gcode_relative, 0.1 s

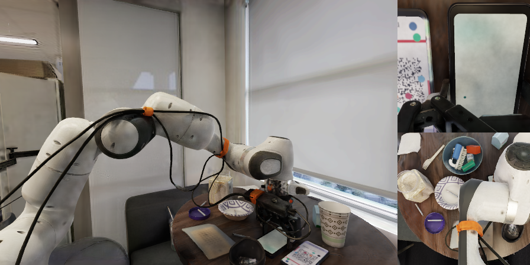R 663 -113 4, -1 0 -100, -18 98 0, 85. Camera 163 -556 411, 44 90 -7, 90 -44 -2

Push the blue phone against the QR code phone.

G91 G1 X0.0 Y0.0 Z0.0 A-0.4 B-0.1 C0.0 S87.8
